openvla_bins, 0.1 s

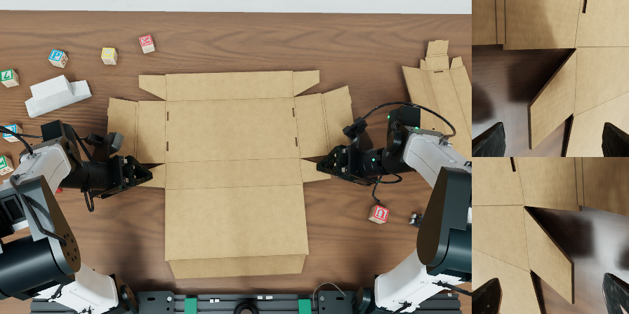R 217 30 901, -64 16 75, 76 25 60, 69. L -220 51 885, 60 12 79, 78 -30 -55, 66. Camera 903, 2 -32 -95

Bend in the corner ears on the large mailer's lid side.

119 127 125 127 132 129 191 137 127 126 125 124 126 179
